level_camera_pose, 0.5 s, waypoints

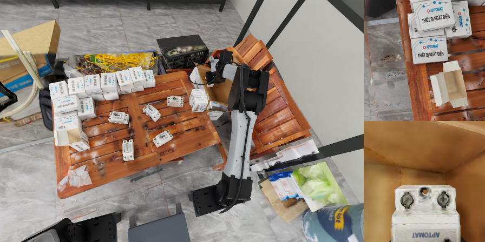R 270 667 627, -3 84 55, 98 -9 19, 30. L -328 278 154, -11 87 47, 97 -1 24, 98. Camera 583, 13 88 45, 99 -15 0
R568667407497584555598491519030 L418569289489587547597499524098

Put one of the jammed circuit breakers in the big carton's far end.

R567672410497583556598491519000
